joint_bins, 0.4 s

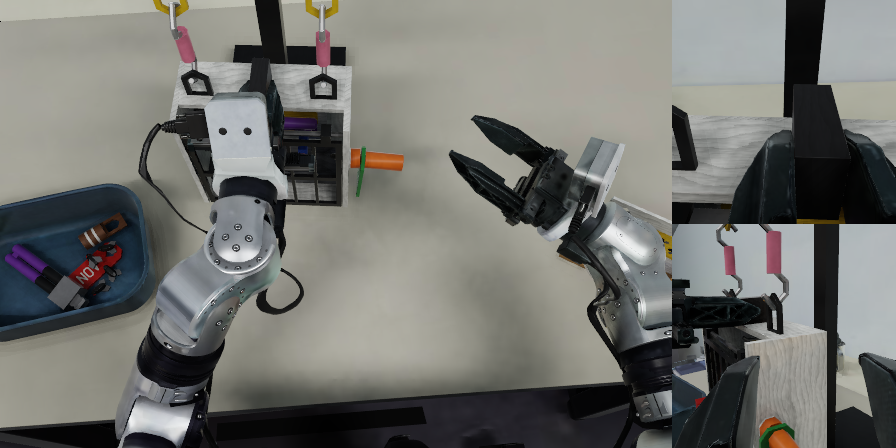R joints -27 -51 12 12 67 -8 48, 349 -137 241, 56 79 27, 82 -57 -1, 39. L joints -50 12 -14 -17 -37 52 41, 418 54 241, 99 -10 -6, -10 -99 1, 16. Camera 64 3 709, 41 -2 -91, -6 -100 0

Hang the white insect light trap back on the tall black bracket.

128 128 128 128 128 128 128 128 128 127 129 128 129 128 128 141
